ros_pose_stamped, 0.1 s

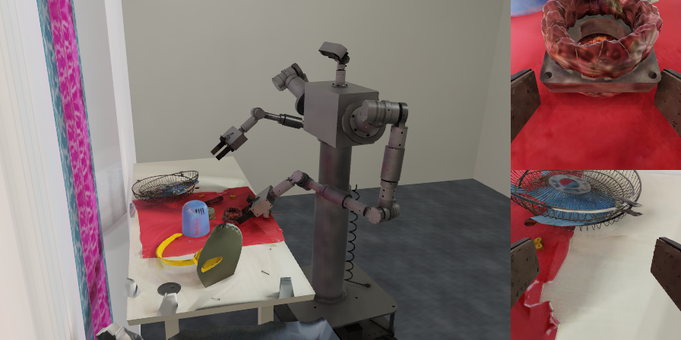R 372 -436 164, 78 1 -63, 3 -100 1, 78. L 387 8 30, 67 -37 -64, -49 -87 -1, 78. Camera 940 1674 876, -32 -88 -34, -94 34 0
right_pose: {position: {x: 0.3715, y: -0.4360, z: 0.1642}, orientation: {x: -0.901, y: -0.014, z: -0.433, w: 0.001}}
right_gripper: {position: 0.0778}
left_pose: {position: {x: 0.3870, y: 0.0084, z: 0.0301}, orientation: {x: 0.876, y: -0.233, z: 0.410, w: 0.104}}
left_gripper: {position: 0.0780}

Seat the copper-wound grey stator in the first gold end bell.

right_pose: {position: {x: 0.3707, y: -0.4356, z: 0.1615}, orientation: {x: -0.901, y: -0.014, z: -0.433, w: 0.001}}
left_pose: {position: {x: 0.3927, y: 0.0046, z: 0.0254}, orientation: {x: 0.876, y: -0.232, z: 0.410, w: 0.105}}
left_gripper: {position: 0.0724}
